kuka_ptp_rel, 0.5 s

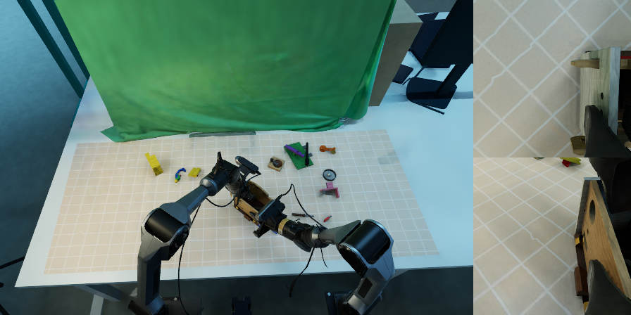R joints 39 103 -30 -13 -39 6, 300 -22 68, 59 64 -49, 73 -68 -1, 16. L joints -38 116 -91 -1 53 8, 378 27 79, 20 -18 -96, -67 -74 0, 23. Camera -112 33 1027, 56 0 -83, -2 -100 -2

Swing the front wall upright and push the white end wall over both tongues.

R: PTP_REL {A1 -0.52, A2 -6.00, A3 -1.46, A4 -3.47, A5 7.40, A6 2.99}
R: GRIP(15.8)
L: PTP_REL {A1 -0.29, A2 -2.96, A3 -1.09, A4 0.12, A5 4.11, A6 -0.42}
L: GRIP(24.1)
